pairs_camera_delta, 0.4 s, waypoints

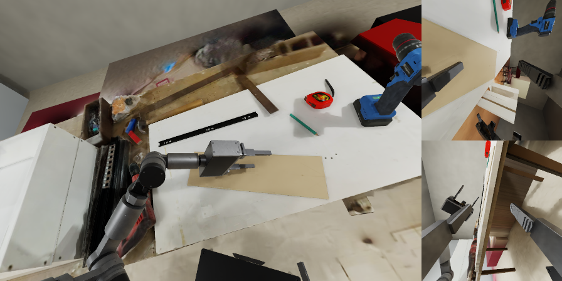R 237 332 434, -11 -78 62, 45 52 73, 66. L 148 61 520, 96 2 29, 26 -50 -83, 92. Camera 606, -23 -48 -85

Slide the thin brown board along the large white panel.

R: position x=+0 y=+0 z=+0 grip=-1 | L: position x=-20 y=-68 z=+51 rotation rx=-2.6 ry=-2.9 rz=-3.1 grip=+1
